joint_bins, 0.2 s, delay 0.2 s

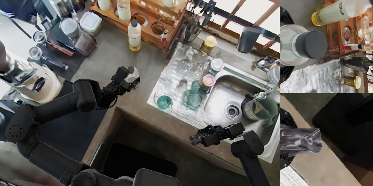R joints -45 -63 55 -107 2 -6 88, 353 -211 21, -25 25 -94, 72 69 -1, 44. L joints 88 99 92 -128 115 35 40, 500 251 186, 72 -18 -67, -24 -97 0, 67. Camera 217 104 1253, 19 7 -98, 37 -93 0

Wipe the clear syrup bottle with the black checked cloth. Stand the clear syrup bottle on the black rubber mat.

117 129 120 115 112 152 140 0 119 114 136 117 147 135 141 63
